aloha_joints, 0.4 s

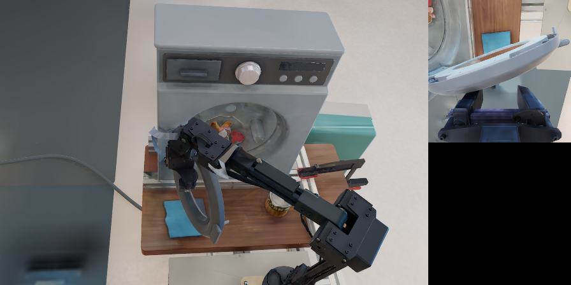R joints 49 -8 11 -4 80 -43, 195 202 302, 14 1 -99, -99 -2 -14, 47. Camera -205 246 922, 61 -13 -78, -7 -99 11
[0.853, -0.148, 0.189, -0.075, 1.403, -0.743, 0.98]

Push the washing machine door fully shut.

[0.729, -0.318, 0.410, -0.206, 1.197, -0.820, 1.00]
